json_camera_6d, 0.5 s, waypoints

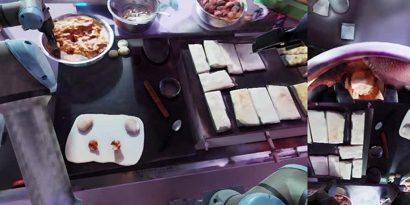R 287 -136 481, -15 0 99, -98 12 -15, 88. L -493 -287 977, -8 45 89, -41 -83 38, 56. Camera 1056, 8 -45 -89
{"right": {"position": [0.287, -0.136, 0.481], "rotation": [0.119, 0.993, 0.021, -0.981, 0.121, -0.151], "gripper": 0.088}, "left": {"position": [-0.493, -0.287, 0.977], "rotation": [-0.908, 0.335, -0.252, -0.411, -0.827, 0.383], "gripper": 0.056}}

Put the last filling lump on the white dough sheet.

{"right": {"position": [0.287, -0.136, 0.481], "rotation": [0.119, 0.993, 0.021, -0.981, 0.121, -0.151], "gripper": 0.088}, "left": {"position": [-0.494, -0.285, 0.981], "rotation": [-0.908, 0.335, -0.253, -0.412, -0.827, 0.383], "gripper": 0.056}}
